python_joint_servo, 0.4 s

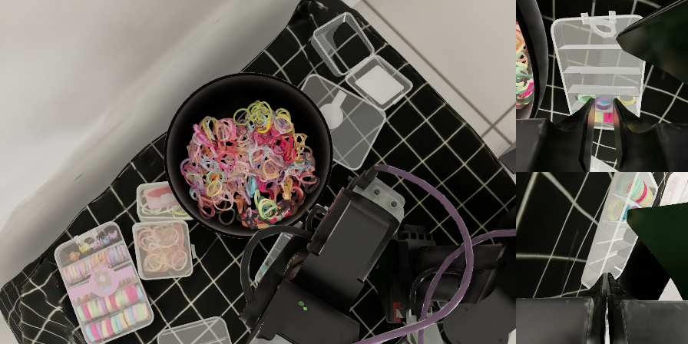R joints 93 108 37 25 36 -61, 109 -37 16, 57 58 -58, 38 45 81, 0. L joints -74 112 71 -30 -4 6, 123 26 20, 17 -31 -94, -97 -20 -11, 19. Camera 138 68 792, 13 -11 -99, -68 -73 -1
right.servo_j([1.617, 1.890, 0.642, 0.435, 0.633, -1.057])
right.gripper.move(0.000)
left.servo_j([-1.293, 1.955, 1.247, -0.517, -0.074, 0.106])
left.gripper.move(0.019)

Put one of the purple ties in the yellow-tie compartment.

right.servo_j([1.618, 1.897, 0.643, 0.429, 0.613, -1.055])
left.servo_j([-1.293, 1.958, 1.247, -0.515, -0.074, 0.105])
left.gripper.move(0.008)
